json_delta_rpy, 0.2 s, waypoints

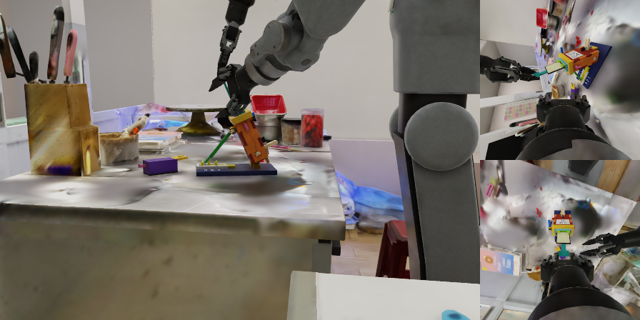R 498 -2 253, 27 7 -96, -27 96 -1, 33. L 491 87 182, 65 -63 -42, -28 31 -91, 65. Camera 256 1110 236, 17 -97 -18, -99 -17 0

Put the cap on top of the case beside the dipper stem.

{"right": {"position": {"x": -1.7, "y": -1.1, "z": -3.7}, "grip": 0.00}, "left": {"position": {"x": 0.0, "y": 0.0, "z": 0.1}, "rotation": {"roll": 0.0, "pitch": 0.0, "yaw": 0.1}, "grip": 0.65}}
